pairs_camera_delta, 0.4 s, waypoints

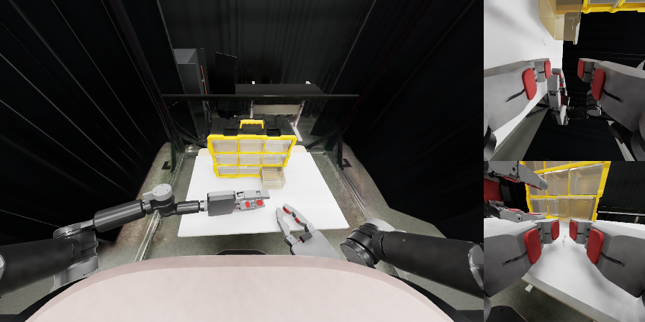R 189 228 655, -44 -63 64, 90 -33 29, 26. L 108 181 639, 97 -3 25, 17 -68 -72, 62. Base. Camera 681, 0 -66 -75

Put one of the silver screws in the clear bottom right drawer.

R: position x=-2 y=+0 z=+8 rotation rx=+0.1 ry=-1.8 rz=-1.5 grip=-1 | L: position x=+2 y=+19 z=-1 rotation rx=-0.2 ry=+3.7 rz=+3.5 grip=-1
